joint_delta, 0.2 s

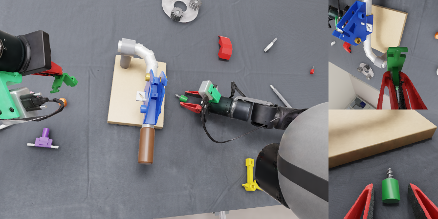R joints -1 138 -72 -78 -19 42, 414 -69 15, 43 75 -51, 87 -50 -1, 35. L joints -53 107 -48 -15 62 121, 359 271 303, 19 -50 -84, 1 86 -51, 6. Camera 153 198 700, 31 -25 -92, -10 -97 24

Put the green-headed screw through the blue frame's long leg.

R500505495503500497501 L500500500500500500494
